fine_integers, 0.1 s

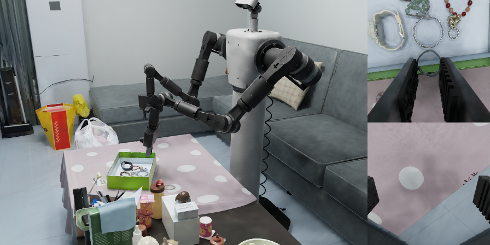R 465 -323 188, 1 0 -100, 72 -69 1, 80. L 570 18 131, 14 -9 -99, -51 -86 1, 18. Camera 984 1680 916, -32 -88 -34, -94 34 0
46480,-32317,18807,28866,12256,89,7979,57033,1819,13059,29700,-8055,2430,1767

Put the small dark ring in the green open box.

46485,-32310,18807,28861,12262,92,7990,56661,1975,12626,29664,-8028,2357,324
